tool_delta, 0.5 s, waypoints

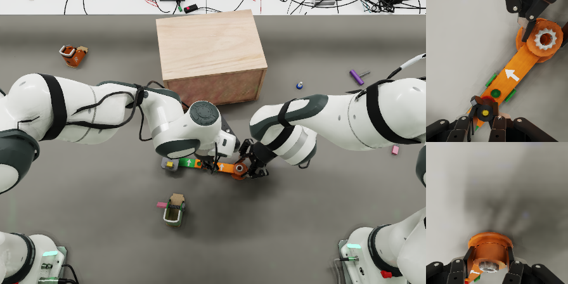R 118 1006 337, -50 85 -20, 36 0 -93, 47. L -8 986 353, 0 100 0, 52 0 -86, 23. Camera 1028, 2 92 40, 100 -2 0

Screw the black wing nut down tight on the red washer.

R499500500500500500460 L501501501499500599477
